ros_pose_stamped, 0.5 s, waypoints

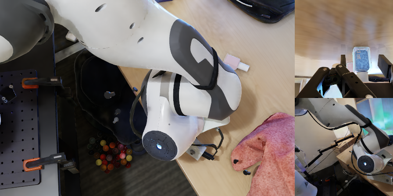R 604 22 25, 50 51 -70, -72 70 0, 59. Camera 395 -275 926, 4 31 -95, 99 -13 0
pose: {position: {x: 0.6043, y: 0.0216, z: 0.0248}, orientation: {x: -0.359, y: 0.849, z: 0.151, w: 0.358}}
gripper: {position: 0.0588}

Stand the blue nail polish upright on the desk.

pose: {position: {x: 0.5737, y: -0.0093, z: 0.0964}, orientation: {x: -0.360, y: 0.850, z: 0.150, w: 0.355}}
gripper: {position: 0.0884}
